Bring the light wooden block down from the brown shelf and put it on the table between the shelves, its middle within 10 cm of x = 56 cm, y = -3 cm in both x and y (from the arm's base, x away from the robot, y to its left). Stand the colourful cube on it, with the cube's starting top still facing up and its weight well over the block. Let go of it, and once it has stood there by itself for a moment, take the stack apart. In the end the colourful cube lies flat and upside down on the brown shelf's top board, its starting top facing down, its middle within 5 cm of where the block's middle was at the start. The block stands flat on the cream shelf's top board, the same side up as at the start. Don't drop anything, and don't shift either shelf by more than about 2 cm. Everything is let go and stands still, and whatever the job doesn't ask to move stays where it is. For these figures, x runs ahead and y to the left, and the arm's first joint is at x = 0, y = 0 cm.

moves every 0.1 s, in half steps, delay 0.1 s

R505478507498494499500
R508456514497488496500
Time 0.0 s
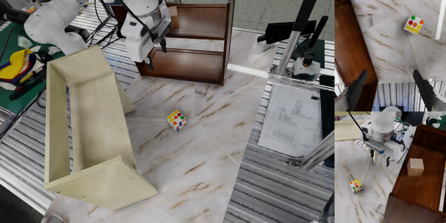C557 R467631388499600501451500413086e368527442

R516418532495476493500
R520388550494466490500
R520370575494458490500
R522366592495454488500
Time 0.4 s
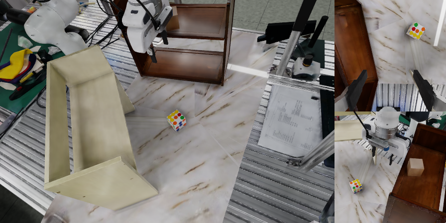C557 R471622391503600499460500408086e365527444

R518394599497456489500
R513422601499460490500
R510446597500462491500
R503468568501472494500
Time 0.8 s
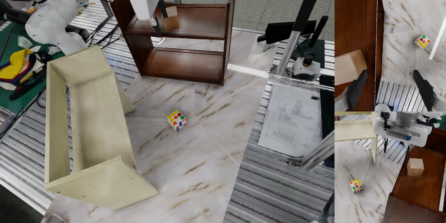C557 R476607405510599497481499402086e358526448

R499484564500476496500
R495494562500478496500
R494500563501478494500
R495500562501480494500
